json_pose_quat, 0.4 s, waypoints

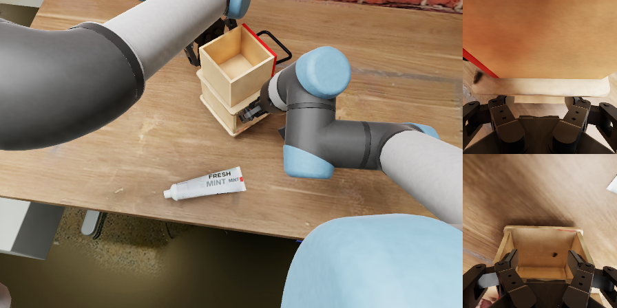R 563 2 94, 32 32 -89, -70 71 0, 68. L 664 103 96, -38 -39 -84, -71 70 0, 68. Camera 143 -2 745, 41 7 -91, 15 -99 -1
{"right": {"position": [0.563, 0.002, 0.094], "rotation": [0.215, -0.371, 0.899, 0.089], "gripper": 0.068}, "left": {"position": [0.664, 0.103, 0.096], "rotation": [0.259, 0.370, -0.885, 0.109], "gripper": 0.068}}

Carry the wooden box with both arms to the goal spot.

{"right": {"position": [0.552, -0.016, 0.096], "rotation": [0.221, -0.325, 0.916, 0.078]}, "left": {"position": [0.660, 0.071, 0.094], "rotation": [0.267, 0.323, -0.903, 0.094]}}
